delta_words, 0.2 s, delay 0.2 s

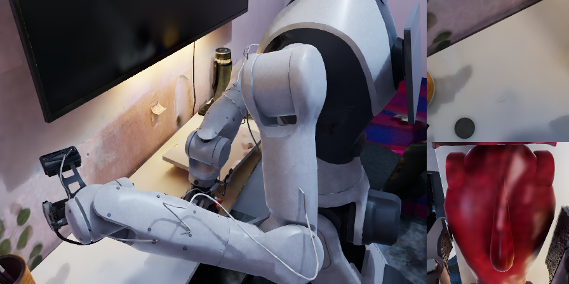R -50 734 638, -15 97 -20, -90 -5 44, 79. L -294 534 529, -51 58 64, 79 2 61, 121. Camera 772, 0 57 82, 100 0 0

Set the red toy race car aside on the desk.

R left 3 down 8 near 5 tipnear 1 close 41
